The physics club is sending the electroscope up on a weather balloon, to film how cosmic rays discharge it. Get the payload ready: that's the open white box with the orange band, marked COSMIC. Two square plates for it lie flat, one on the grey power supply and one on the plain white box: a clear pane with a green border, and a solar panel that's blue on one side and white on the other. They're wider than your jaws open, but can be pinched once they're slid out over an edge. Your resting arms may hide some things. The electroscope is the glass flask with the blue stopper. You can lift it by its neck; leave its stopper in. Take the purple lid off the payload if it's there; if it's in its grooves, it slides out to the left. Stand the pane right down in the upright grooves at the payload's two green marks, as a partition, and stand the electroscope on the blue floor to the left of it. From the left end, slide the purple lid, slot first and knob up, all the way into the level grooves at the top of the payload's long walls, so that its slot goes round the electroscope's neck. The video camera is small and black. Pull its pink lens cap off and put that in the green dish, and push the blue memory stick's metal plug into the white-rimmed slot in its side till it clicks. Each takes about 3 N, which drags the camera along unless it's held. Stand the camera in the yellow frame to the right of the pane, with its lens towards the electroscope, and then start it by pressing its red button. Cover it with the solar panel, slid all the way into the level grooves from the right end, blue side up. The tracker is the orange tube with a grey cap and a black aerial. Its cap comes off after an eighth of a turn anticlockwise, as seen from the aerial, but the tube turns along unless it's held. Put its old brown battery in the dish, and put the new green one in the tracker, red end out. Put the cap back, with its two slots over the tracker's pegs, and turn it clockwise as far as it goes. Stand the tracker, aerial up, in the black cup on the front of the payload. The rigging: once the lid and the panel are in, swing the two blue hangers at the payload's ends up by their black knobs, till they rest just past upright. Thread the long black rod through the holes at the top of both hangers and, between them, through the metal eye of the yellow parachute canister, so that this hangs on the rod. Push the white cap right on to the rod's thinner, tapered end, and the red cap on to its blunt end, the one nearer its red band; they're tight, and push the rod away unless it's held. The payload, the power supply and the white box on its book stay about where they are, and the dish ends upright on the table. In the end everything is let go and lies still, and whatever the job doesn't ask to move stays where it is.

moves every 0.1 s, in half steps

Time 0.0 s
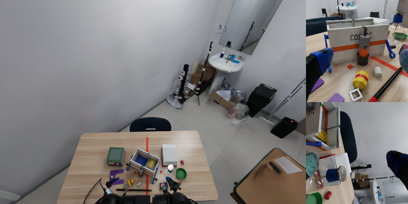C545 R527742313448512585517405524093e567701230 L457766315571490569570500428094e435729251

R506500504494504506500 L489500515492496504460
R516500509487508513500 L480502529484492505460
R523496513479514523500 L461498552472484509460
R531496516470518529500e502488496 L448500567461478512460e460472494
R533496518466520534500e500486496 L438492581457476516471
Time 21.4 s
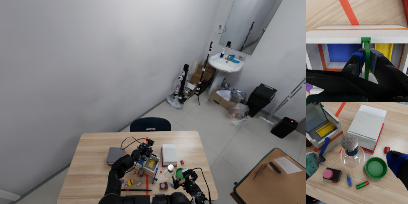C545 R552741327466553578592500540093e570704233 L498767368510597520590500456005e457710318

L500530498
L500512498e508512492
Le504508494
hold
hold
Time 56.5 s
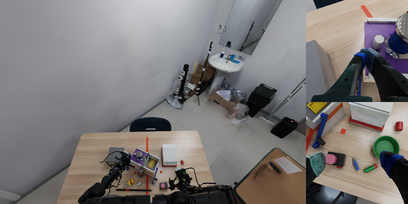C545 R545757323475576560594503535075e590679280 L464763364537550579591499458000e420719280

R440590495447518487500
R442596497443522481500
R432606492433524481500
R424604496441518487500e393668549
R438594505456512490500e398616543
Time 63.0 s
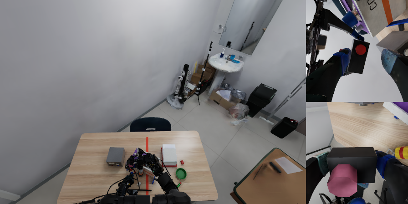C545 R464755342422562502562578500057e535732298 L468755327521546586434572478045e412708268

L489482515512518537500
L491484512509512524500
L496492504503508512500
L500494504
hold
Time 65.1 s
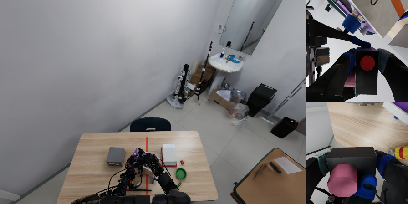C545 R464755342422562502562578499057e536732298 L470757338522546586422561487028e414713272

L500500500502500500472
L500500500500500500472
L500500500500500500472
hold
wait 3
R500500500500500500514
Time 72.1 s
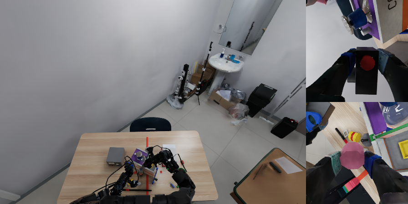C545 R496754341435576497561554558029e560725300 L469754340530546583456584469028e413710271

R620558502492526468490 L496480504481480439490
R622560502492526466490 L496480504479480441490
R620560500492526466490e551474475 L496480504479480441490
R622560500490526465490e547472478 L498478504481480439490
R626562501490526465490 L496480504479480441490e490478501
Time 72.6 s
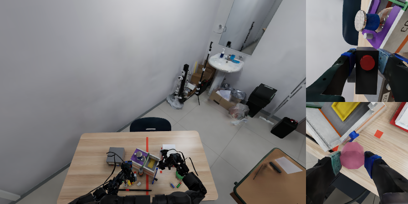C545 R526767343460592504585536538029e572720294 L469749341540542582514585449028e411706269

R622562500490528465490 L496482504479480441490e492480502
R624564496490528465490 L496478508481480441490
R624562496490526465490 L496478508481480441490
R620560496490526467490 L494478508481480441490
R614556498492526470490 L494480506479480441490
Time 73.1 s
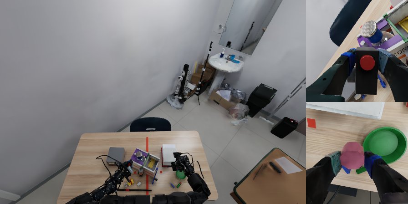C545 R556782344489599503598511514029e576718292 L468743343547534582562553443028e409703268

R588544497493520476490 L494482506481480443490
R562532499495514482490 L496482506481480445490
R530516500496506492490 L498488502486484457490
R508508498 L500490500492490470490
L502496498495496484490
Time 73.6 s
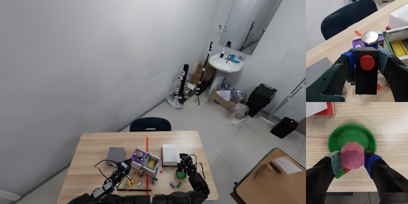C545 R568787344499600501600501505029e575718293 L467740344546527584583519448028e409703267

R498502498 L502496500498498494490
R498502498
hold
hold
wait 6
R500514500
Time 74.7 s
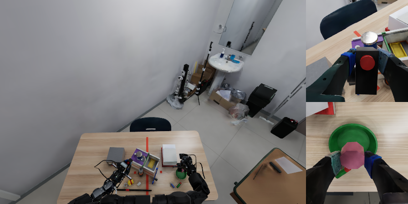C545 R567788344499600500600501505029e575718293 L467740344546527584584518448028e410703267

R498530498
R498538496
R502540496
R502540496
R502536498
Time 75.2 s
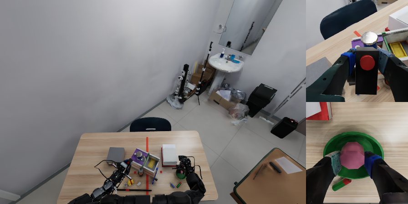C545 R567797344499600500600501506029e571721295 L467740344546527584584518448028e410703267

R502520498
R502506498
hold
hold
R502500500502500498514
R502500500502500498509
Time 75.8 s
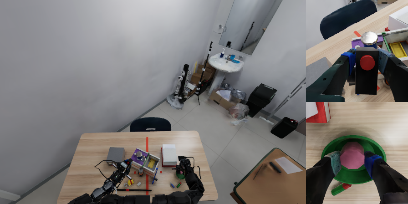C545 R567798344499600501600501506034e570721296 L467740344546527584584518448028e410703267

R500500500500500500507
hold
hold
hold
R500482500 L504500504494502492490
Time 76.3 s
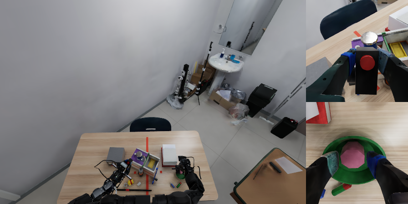C545 R567798344499600501600501506038e570721295 L467740343547527584584516448028e410703267

R500464500 L505498510487502483490
R498450496504494500500 L507496520478500469490
R493446488508490502500 L506492530472500460490
R481462471516476509500 L508490536468500454490
R474480455523464511500 L510488539469500450490
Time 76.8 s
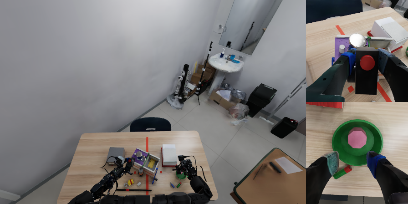C545 R565788340497600509598502517038e579716287 L470740348558531575581474448028e411707269

R467500436525454513500 L512486541467500448490
R462508430527450515500 L512486539465502448490
R462514426529448516500 L512484541467502446490
R464514426529448516500 L512484541467500446490
R468514428525452513500 L516486537465498442490
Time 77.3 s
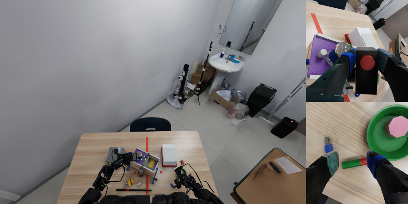C545 R556789325475592531581503558038e587707273 L472737357571526565561430462028e423722273

R470514430521456513500 L525494529459498436490
R477510447515468511500 L526490533459498434490
R484508459510478507500 L528478540465500434490
R495506480506490502500 L526474541467502438490e597516565
R503504490e499502490 L524476539467502440490
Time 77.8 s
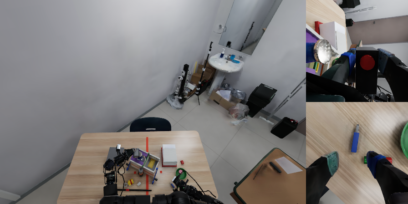C545 R551791315462586534567500575038e588704270 L476737364580511559516401496028e450736282

R506502498 L524478537469502444490
L520480533471502448490
L515480527480502461490
L513482519485504471490
L507488510495502486490
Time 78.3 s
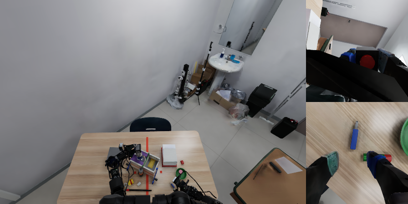C545 R552791315462586534567500574038e588704269 L479735370581497558483403518028e458735290

L504490504e513496511
L502494500e512498509
L504492500
L504492500
L504494500
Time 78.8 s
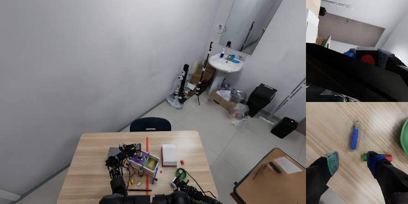C545 R552792315462586534567500574038e588704269 L479735370581496559482403518028e460735291

L502494500
hold
hold
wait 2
R496512504498498500500
R491526510
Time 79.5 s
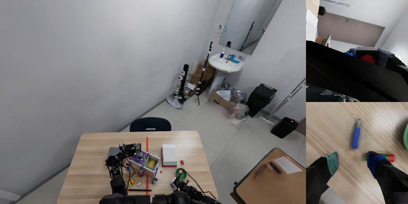C545 R551793315462586533566501575038e587706269 L479734370581495558482403517028e460735292

R487530515
R489530513
R489528509
R491526512
R496514508
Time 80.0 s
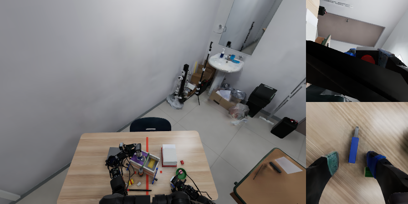C545 R549800318462586533566501575038e583713270 L479734370581495558482403517028e460735292

R498504504
hold
hold
hold
R502500502500498498462
R502500502500498498462
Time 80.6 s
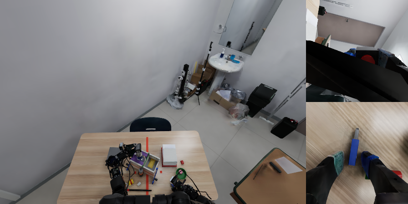C545 R548800318462586533566501575016e583714270 L479734370581495558482403517028e460735292

R500500502500500500477
R500500500500500500491
R500500500500500500492
R500500500500500500492
R500478500 L500502500498502500490
R500458500
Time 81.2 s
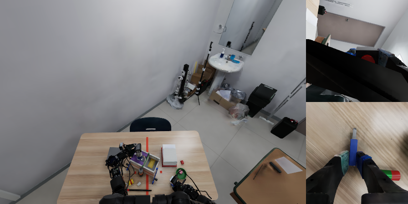C545 R548798318462587532566501575008e584713271 L479734370581495558482403517028e460735292

R478434507493506512492
R455420516487514523492
R424410528482520537492
R408410531476524545492 Le508496508
R402408537474526547492 Le510496509
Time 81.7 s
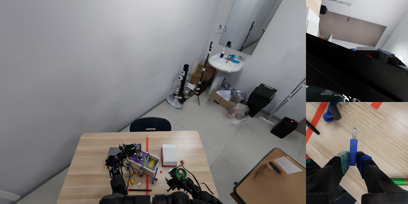C545 R534779322445580524574532559008e586708272 L479735370582496557483403518028e460734292

R402406541475528549492
R402408541473530549492
R404408539474530547492e464556500
R404406539474528547492e444576493
R404404539473530551492
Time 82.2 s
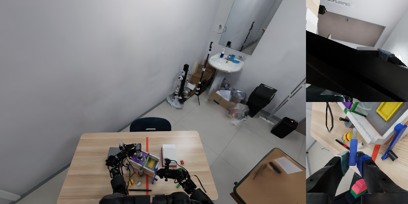C545 R511757332423559524564573526008e577720273 L479734370582495557482403518028e461734293

R404408535471530551492
R406404537473532551492
R406404537473532549492
R408404535473530549492
R424420534478524541492e387532510
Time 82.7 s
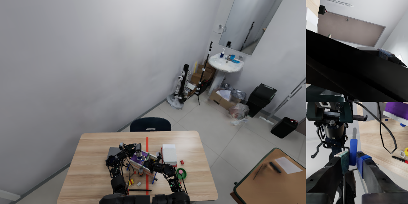C545 R487736340412532535530595490008e553736274 L479734370582495558482403518028e461734293

R442436531482520533492e398518507
R468466534489514519492
R486490535495506510492
R501504526
R501500512e482500503
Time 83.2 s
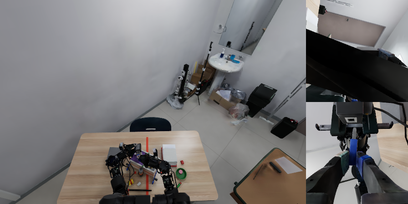C545 R481730346411524540518597482008e540738277 L479734370582495558482403518028e461734293

R502498504e482500497
hold
hold
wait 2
R500502504506500502492
R500504506512496505492
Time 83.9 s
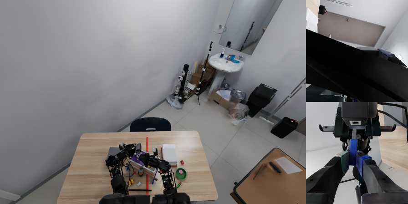C545 R481729347411521540516598486008e538738277 L479734370582495558482403518028e461734293

R499506510508498502492
R499506514e480500507
R499502512e476498507
R497498512
R501502516
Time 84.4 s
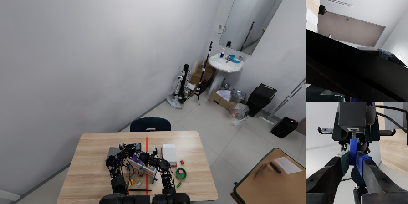C545 R480731349410519539515598487008e535738278 L479734370582496558482403518028e461734293

R501502514
R501502516
R501504516
R501504516
R501502516
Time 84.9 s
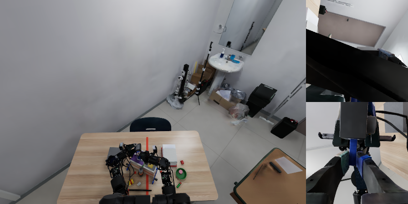C545 R480731352410519539515598488008e535737281 L479735370581496558482403518028e461734293

R501504518
R503504518
R505504520 L502500496
R505504524 L506500496
R507504524500506498492 L506498494500506498490
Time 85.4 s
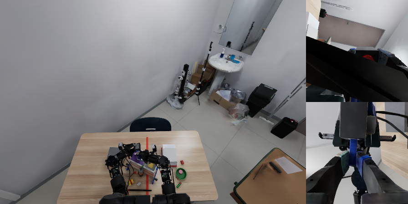C545 R479731353409518536515598488008e534737283 L477735372580496560482403518028e461734293

R500500500500500500492 L509498490502508498490
R500500500 L511498489502508498490
L511498491502506500490
R502502506 L510500493
R502502506 L510502493
R502502506500502498515 L510500493
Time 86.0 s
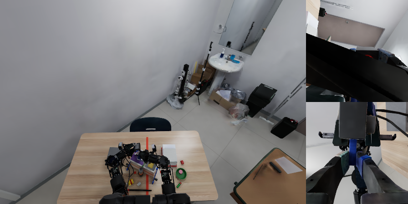C545 R479731353408518535514598488009e534737284 L478734371581495559482403517028e461734293

R502502506500502500515 L510500495
R502500506500502500511 L508500496
L496504506
L496504504
L496504502
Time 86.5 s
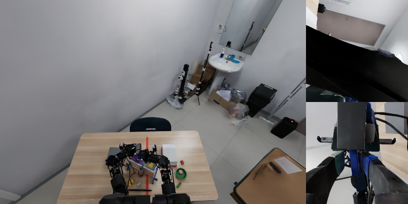C545 R479732354409518537515598488022e535737284 L479734370582495556482403517028e461734293

R518496491 L496502502
R537492484
R563496475507500490500
R578500470511500481500
R590508467524502465500e546502462 L506506498502504508490
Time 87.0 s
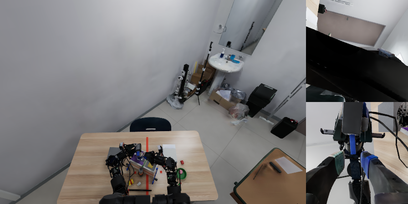C545 R492730350411524538524597494022e543737279 L479734370582496556483403517028e461734293

R592514463534502454500e548498454 L512510497505506518490
R594518463537502448500 L522518493510510537490
R596518463537502446500 L526522491513514549490
R594518461537500446500 L533524490515518555490
R592518459537500448500 L535528490517518559490
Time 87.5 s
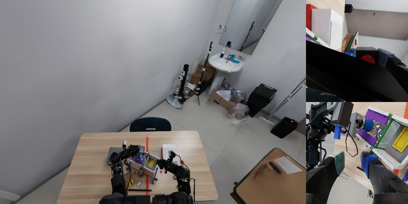C545 R516734341427546551563574523022e556734266 L486740368585522548521403508028e459734293

R594518461535502448500 L537528490517518559490e462500494
R594520461535502446500 L537526490517518559490e454498496
R592518461535502446500 L531534486517520563490
R592518461535502448500 L529532489519518563490
R588518463533502452500 L532524492519518559490
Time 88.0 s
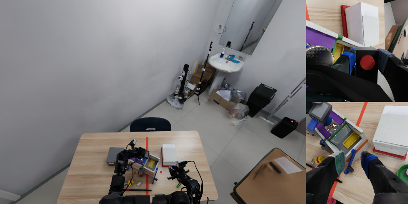C545 R540738333453554570588526539022e560725246 L495749365570558541567427489028e453733293

R582520462528502455500 L536518494519520559490e481484523
R562514471520502467500e493458446 L536520494519520559490e482480531
R545512478513502479500e508458460 L532520496521520561490
R523510485505500488500 L530520498521518561490
R508508492 L536518496519520559490
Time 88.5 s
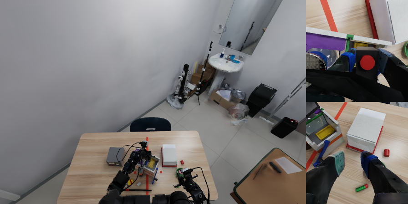C545 R552740328466551579592500540022e557718235 L502756364537582543592474469028e453730299

Re526476493 L542516494517520555490
Re534468492 L538514496517518551490e528470543
R496506496 L532508498514514539490e522472539
R496506496 L520502503510512531490
Re520480497 L510496509507506514490
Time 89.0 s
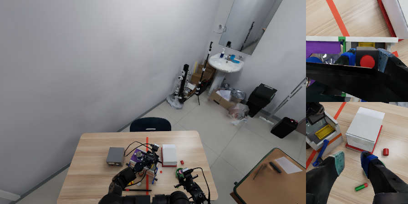C545 R553740328467551579592500539022e560715234 L509761362513587548590510458028e458725307

Re522480497 L508494504
L502496504
L500496504
L500496504
L502496504
